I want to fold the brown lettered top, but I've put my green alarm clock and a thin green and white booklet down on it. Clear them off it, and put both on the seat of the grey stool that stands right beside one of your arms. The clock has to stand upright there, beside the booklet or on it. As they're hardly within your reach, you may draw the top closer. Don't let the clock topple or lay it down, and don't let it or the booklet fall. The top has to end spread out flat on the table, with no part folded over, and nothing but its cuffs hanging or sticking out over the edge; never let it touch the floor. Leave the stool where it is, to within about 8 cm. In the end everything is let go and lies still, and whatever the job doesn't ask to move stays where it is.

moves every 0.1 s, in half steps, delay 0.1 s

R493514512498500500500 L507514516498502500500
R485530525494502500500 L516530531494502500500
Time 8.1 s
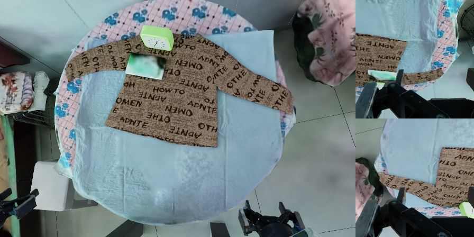C577 R545671223502588547400500503087e528628075 L362669229500588548400500500088e376626080

R470558551490504500487 L533560562490504500487
R456582576486506503487 L548586590484506501487
R443606597482508503478 L564610615480508501478
R435620611478508505490 L572622631476508501490
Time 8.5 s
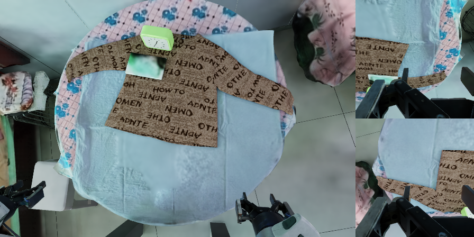C577 R540681230503591542400501504074e528620084 L366679237500590543400498503075e375617091

R432628619476510505480 L575624641476508499480
R432626623474510507489 L575622647474506499489
R432622627474510507480 L573620651474506499480
R430620629474510507489 L573620651476506497490
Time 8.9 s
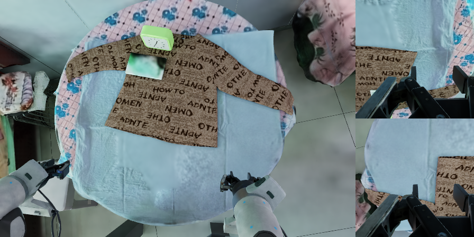C577 R531700244503595531400501508053e529606110 L376698254499595532400497508055e374604120

R430620631476512507480 L575618651476506497480
R428620632476512507489 L575618651478506497489
R428622632478512507480 L575618649478504499480
R432622629478510505490 L575618649478504499490
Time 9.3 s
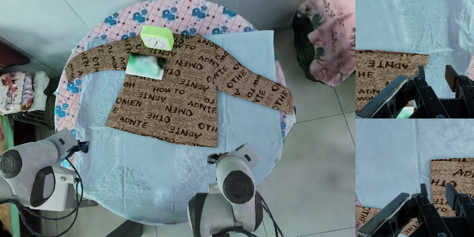C577 R522719260502598519401500512032e528602142 L386717273500598521401497513035e376603153

R434624631478510505480 L573620649478504499480
R436624631478510503489 L571620647476506501489
R440628625480510501480 L567622643476506503480
R444630617480508499490 L565624641476506503490
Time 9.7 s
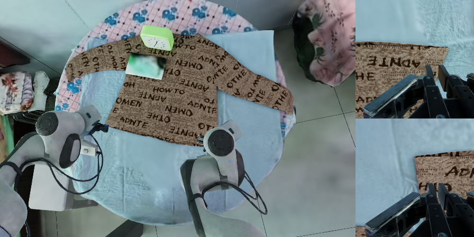C577 R512737276499600508401498517011e527610171 L396735292502600510401500517014e379614182

R457626596484506497489 L554626622480506503486
R470622576488506497500 L541628602484504505495
R485600553492504496500 L526612573490502504495
R498578534496502496500 L512594547494502504500
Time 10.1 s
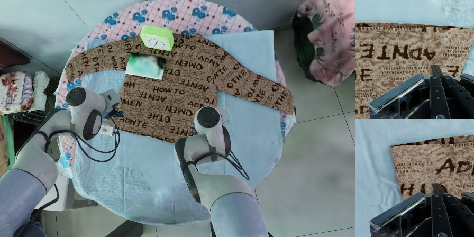C577 R505757286498600500402498519000e525622190 L404755307502600501402502520001e383631202

R505550524 L503562528
R507532518502502494500 L499536516
R507522514504502494500 L497520512
R507520514504502494500 L497516512
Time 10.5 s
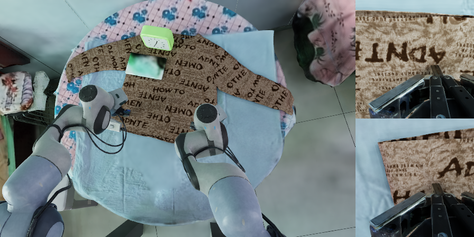C577 R505765288498600498402498520000e524628197 L404765309502600499402502520001e384640208

R505514512504500496500 L496510510
R505510512504500496500 L496510510
R505510512504500496500 L496510510
R505508512504500496500 L496510510
R505508512504500496500 L496510510
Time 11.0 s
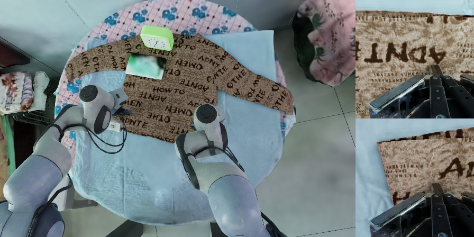C577 R505766288498600498402498520000e524629197 L404766309502600499402502520001e384641208

R507508512 L496508510
R505508512 L498508510
R504508510 L498508508
R504508506 L498508506
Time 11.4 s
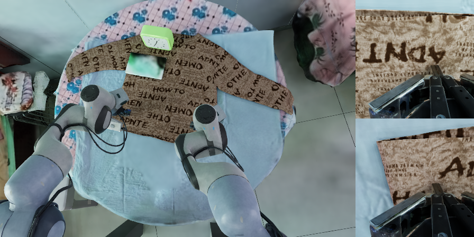C577 R505766289499600499402500520000e524629197 L404766310500600500402500521001e384641208

R504508504 L498508502
R504508502 L498508502
R504506502 L498508502
R504506502 L498508502
R504506502 L498508502
R504506502 L498508502
R504506502 L498508502
R504506502 L498508500
R504506502 L498508500
R504506502 L498508500
R506508490 L499508484
R507510476500498500500 L498508466500496500500
R510510453 L499508436
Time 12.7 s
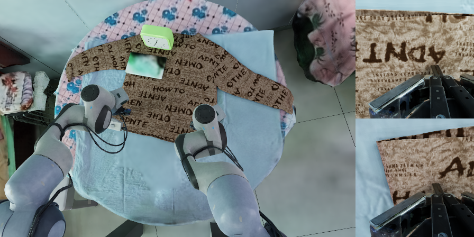C577 R505766289500600500402500520000e524629197 L404766310500600500402500520001e384641208

R511508431500494500500 L499508406500494500500
R513506427 L499506400498494500500
R513506405494494498500 L500506370492494500500
R515506387492492498500 L501508348488494503500
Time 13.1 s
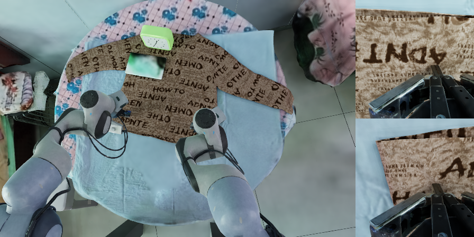C577 R505766288499600504402499518000e524627196 L405765307501600505402500518001e384637206

R514508381490492498500 L499510346488494503500
R514508371490492498500 L498510336488492503500
R514510367490490498500 L496510330488492503500
R511510385490492498500 L495510356488494503500
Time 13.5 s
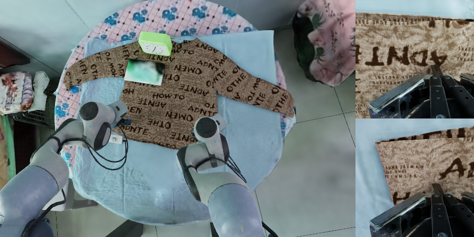C577 R506766280500600504401499517000e524623192 L406765295501600505401500515001e384630200

R509510389490492500500 L493510362488496503500
R509510387488490501500 L493510360488494503500
R510510379490490500500 L493510350488494503500
R510508377490490500500 L493510348488494503500
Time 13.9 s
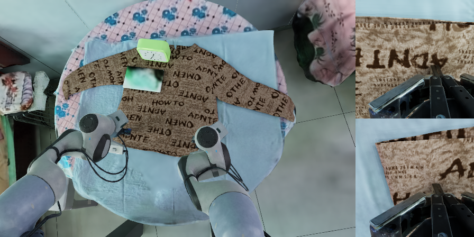C577 R507766272500600504401500514000e524620188 L406765284501600505401500513001e385624195

R510508369490490500500 L494510338488492503500
R511508363488490501500 L494510332488492503500
R508508381488490499500 L493510356490494502500
R509508387488492499500 L491510364490494502500
